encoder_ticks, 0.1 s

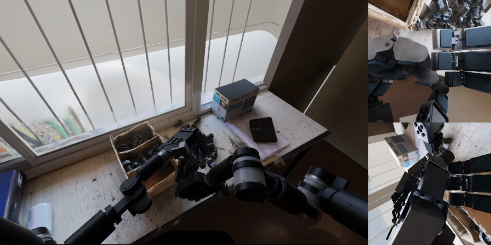R joints 137 -79 -140 -104 -134 -102 85, 424 -75 158, 99 -13 -2, -11 -91 40, 40, tips -112 -64 132, -109 -112 136, -75 -118 127, -62 -150 126. L joints -88 -88 -69 87 -116 0 -92, 433 -79 167, -39 -49 -78, 92 -14 -38, 0, tips -113 75 122, -97 95 111, -55 89 103, -33 107 96. Torso joints 10. Base. Camera 40 1 779, 71 0 -71, 0 -100 0
3607,1144,458,865,523,888,3014,40,-112,-64,132,-109,-112,136,-75,-118,127,-62,-150,126,1050,1049,1266,3038,733,2045,1003,0,-113,75,122,-97,95,111,-55,89,103,-33,107,96,10,0,0,2048

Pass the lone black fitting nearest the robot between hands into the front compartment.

3607,1144,458,865,523,888,3014,40,-112,-64,132,-109,-112,136,-75,-118,127,-62,-150,126,1050,1049,1267,3038,733,2045,1003,0,-113,75,122,-97,95,111,-55,89,103,-33,107,96,10,0,0,2048
